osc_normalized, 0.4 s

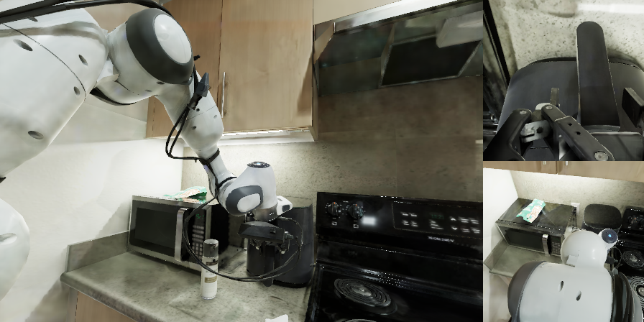R 677 -147 123, 44 -3 -90, 3 100 -2, 67. Camera -25 -306 391, 92 38 8, 37 -93 4

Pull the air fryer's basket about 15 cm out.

[-0.001, 0.001, -0.005, 0.001, -0.009, -0.004, -0.50]
